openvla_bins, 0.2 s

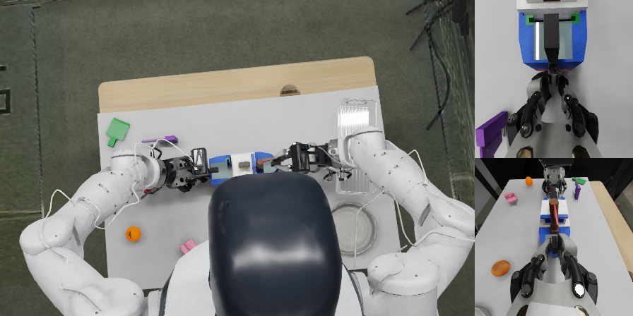R 101 13 1546, -93 15 33, -10 -98 16, 11. L -97 47 1616, 71 5 70, 10 98 -17, 13. Camera 1625, 0 -16 -99

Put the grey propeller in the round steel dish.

128 129 128 128 128 128 0 121 129 128 128 128 128 0
